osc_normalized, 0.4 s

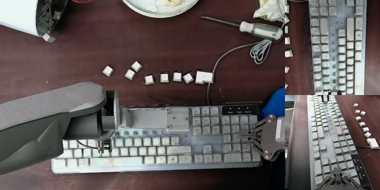R 274 -131 34, 16 78 -60, 98 -19 1, 0. L 287 147 49, 3 -1 -100, -100 -1 -3, 14. Camera 165 80 985, 21 -1 -98, -3 -100 0

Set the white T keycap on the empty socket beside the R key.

[0.000, -0.001, 0.000, 0.000, 0.000, 0.000, 1.00, 0.000, -0.002, -0.051, 0.003, -0.001, 0.001, 0.74]
